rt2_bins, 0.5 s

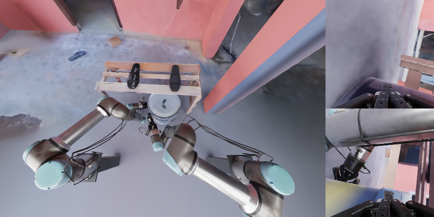R 409 134 291, 93 29 -21, 16 20 97, 1. L 618 108 56, 31 -85 -43, 35 -31 88, 0. Camera 104 4 1178, 38 1 -92, 1 -100 -1

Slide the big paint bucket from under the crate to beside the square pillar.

0 125 125 128 128 128 132 255 124 129 128 129 128 133 255
